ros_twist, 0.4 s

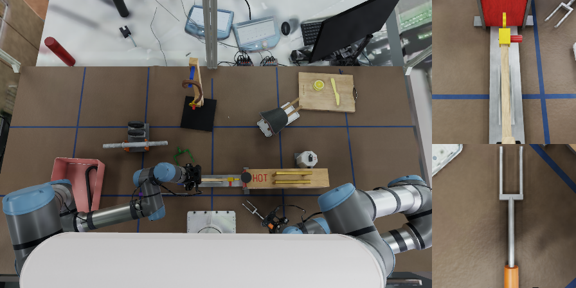R 35 -320 75, 4 4 -100, 74 -68 0, 45. L 282 78 139, 0 -35 -94, -100 0 0, 15. Camera 146 -32 1460, 23 0 -97, -1 -100 0

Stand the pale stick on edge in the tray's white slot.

right_twist: {linear: {x: 0.001, y: -0.002, z: -0.060}, angular: {x: 0.00, y: 0.00, z: 0.00}}
right_gripper: {position: 0.045}
left_twist: {linear: {x: 0.000, y: 0.001, z: -0.024}, angular: {x: -0.07, y: -0.02, z: 0.00}}
left_gripper: {position: 0.000}
